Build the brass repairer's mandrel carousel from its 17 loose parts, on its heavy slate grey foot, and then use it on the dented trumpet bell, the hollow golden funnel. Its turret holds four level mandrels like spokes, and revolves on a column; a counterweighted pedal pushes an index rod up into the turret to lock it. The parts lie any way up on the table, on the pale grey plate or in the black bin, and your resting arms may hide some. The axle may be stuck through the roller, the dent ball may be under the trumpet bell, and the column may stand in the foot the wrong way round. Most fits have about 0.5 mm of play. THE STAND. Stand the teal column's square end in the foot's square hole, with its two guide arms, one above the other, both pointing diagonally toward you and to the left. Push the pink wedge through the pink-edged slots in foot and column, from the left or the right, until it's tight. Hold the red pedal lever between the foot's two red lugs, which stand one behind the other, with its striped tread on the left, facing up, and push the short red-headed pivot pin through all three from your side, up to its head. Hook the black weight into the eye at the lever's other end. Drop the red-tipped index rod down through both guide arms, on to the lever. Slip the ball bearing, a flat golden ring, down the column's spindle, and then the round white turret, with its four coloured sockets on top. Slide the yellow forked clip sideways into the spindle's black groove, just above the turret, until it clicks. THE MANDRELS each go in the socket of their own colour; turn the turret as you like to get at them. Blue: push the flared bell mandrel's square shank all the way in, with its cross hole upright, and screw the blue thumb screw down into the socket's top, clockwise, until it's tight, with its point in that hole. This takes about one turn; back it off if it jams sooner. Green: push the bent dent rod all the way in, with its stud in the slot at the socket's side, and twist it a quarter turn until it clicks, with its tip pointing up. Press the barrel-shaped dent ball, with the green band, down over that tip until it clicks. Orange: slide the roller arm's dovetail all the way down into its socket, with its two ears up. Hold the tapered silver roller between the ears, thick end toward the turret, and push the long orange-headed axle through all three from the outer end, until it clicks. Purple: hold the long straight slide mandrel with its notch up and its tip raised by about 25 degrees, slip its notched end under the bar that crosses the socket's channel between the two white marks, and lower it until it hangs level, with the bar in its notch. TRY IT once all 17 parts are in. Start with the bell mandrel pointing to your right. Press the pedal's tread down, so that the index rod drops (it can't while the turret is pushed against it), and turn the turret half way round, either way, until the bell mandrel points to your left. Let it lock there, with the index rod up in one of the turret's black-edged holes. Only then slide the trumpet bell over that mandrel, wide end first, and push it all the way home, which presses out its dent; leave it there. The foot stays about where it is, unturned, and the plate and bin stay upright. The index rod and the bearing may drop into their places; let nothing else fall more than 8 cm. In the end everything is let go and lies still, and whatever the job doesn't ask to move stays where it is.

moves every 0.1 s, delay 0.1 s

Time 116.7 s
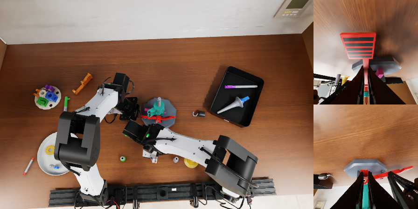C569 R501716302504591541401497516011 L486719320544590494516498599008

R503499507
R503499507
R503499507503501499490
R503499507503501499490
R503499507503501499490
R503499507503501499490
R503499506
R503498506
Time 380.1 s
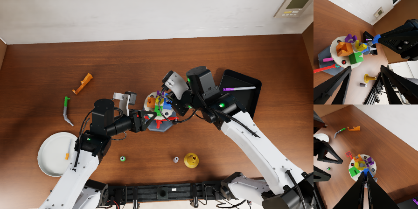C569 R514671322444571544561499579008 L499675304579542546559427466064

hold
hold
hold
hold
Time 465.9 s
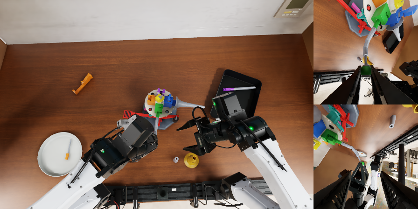C569 R522671280427568496532528410064 L504678282544584532574446540021

L498503505502496502490
L497504506501497502490
L498504507502497502490
L498504506501497502490
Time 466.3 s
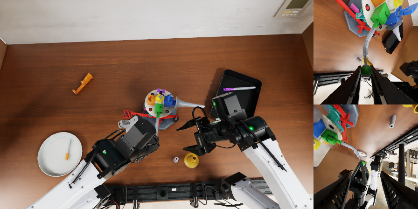C569 R522671280427568496532528410064 L504679282544584533574445539021

L497503504501497502490
L497501503
L496501503
L497501503
L497501503
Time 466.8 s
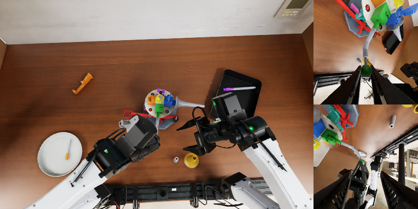C569 R522671280427568496532528410064 L505679282543584534574446540021

L497500503
L498500502
hold
hold
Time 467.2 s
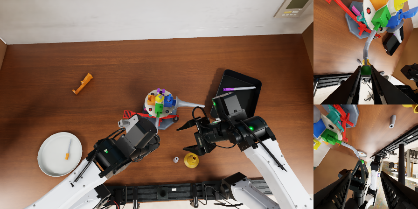C569 R522671280427568496532528410064 L504679283542584535574446540021

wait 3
L501500500
L502500500501499501490
L502502502
L501503505
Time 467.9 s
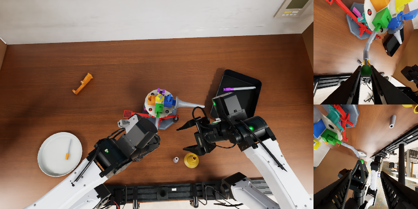C569 R522671280427568496532528410064 L504680284540584536574447541021

L502504506
L501506506
L501505505
L500505505
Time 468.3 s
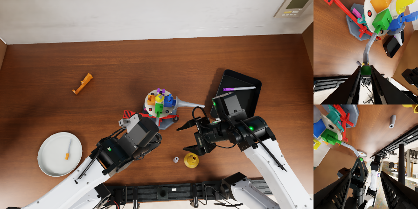C569 R522671280427568496532528410064 L504681285540584537574447542021

L501505505
L501504504
L501502502
L500502502
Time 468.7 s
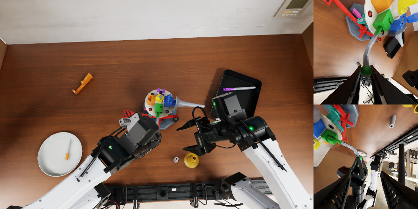C569 R522671280427568496532528410064 L504682286540584536573447542021

L500501503
L500502503
L500502502
L500502502
L499502502
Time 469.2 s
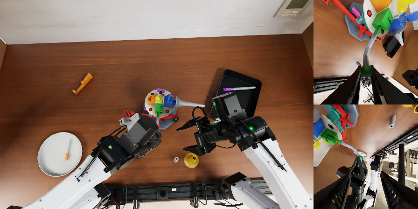C569 R522671280427568496532528410064 L505682286541584536574446541021

L499501502
L499502502
L499501502
L498501502
L498501502
L498500501
L498499500
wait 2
L498499500501499501522
L498499500501499501522
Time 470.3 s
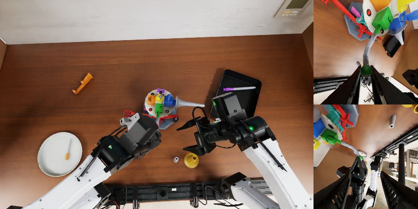C569 R522671280427568496532528410064 L505682286541584536574446541022

L499499500500499500517
L501498497
L503498496
L503498496
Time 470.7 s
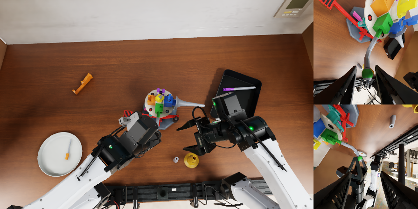C569 R522671280427568496532528410064 L504683287539584538574447541041

L503498496
L503498496
L502498497
L501498498
L501498498
L501498499
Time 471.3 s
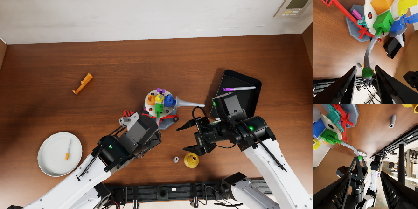C569 R522671280427568496532528410064 L504683287540584537574447541041

L500498500
hold
hold
hold
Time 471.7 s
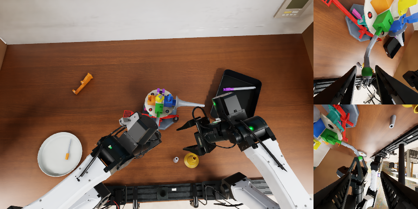C569 R522671280427568496532528410064 L504682286540584536574447542041

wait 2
L497497496499500501500
L493495493498500502500
L493488493
L495481495
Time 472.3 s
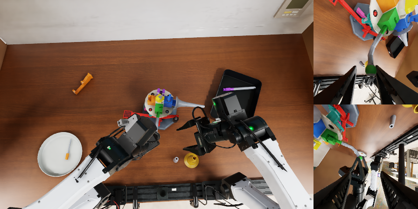C569 R522671280427568496532528410064 L502683284537586534575450543041

L496475494503505499500
L497474492504511500500
L493472506509517503500
L488470521513521505500
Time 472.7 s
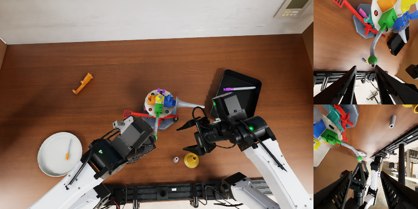C569 R522671280427568496532528410064 L499678281538587532578452540041

L480477541514525509500
L477486552514528513500
L472497561513531515500
L468501563513532515500
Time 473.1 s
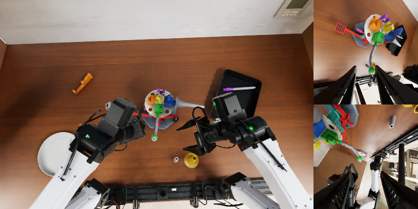C569 R522671280427568496532528410064 L490672294535587536587456522041

L463502564513532514500
L460503564513532513500
L456505562513531512500
L453507561514530511500
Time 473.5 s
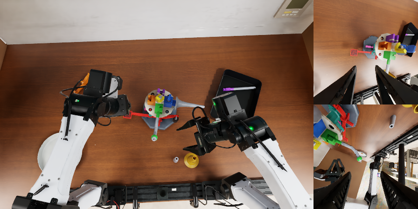C569 R522671280427568496532528410064 L474676314531589534595468499041

L450510557514529510500
L447513555513528510500
L445516551512527510500
L443519550513526510500
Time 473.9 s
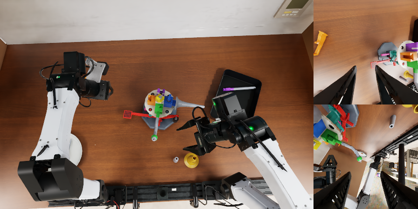C569 R522671280427568496532528410064 L455681331530589536595478476041

L441523546513525509500
L440526543512523509500
L442530538511521508500
L444532535510519508500
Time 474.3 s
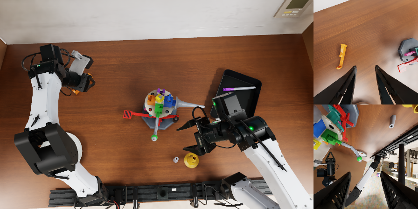C569 R522671280427568496532528410064 L433690344529588538590489458041

L452532531509516507500
L458532529508513506500
L471531527507510504500
L480531527506508503500
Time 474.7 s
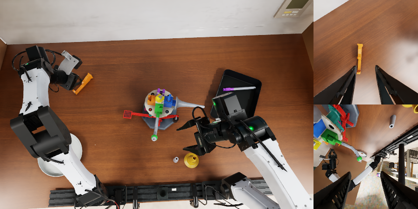C569 R522671280427568496532528410064 L416701352527587541585498448041

L497531521503506500500
L508530516500506499500
L510521510500504498500
L508512509501504499500
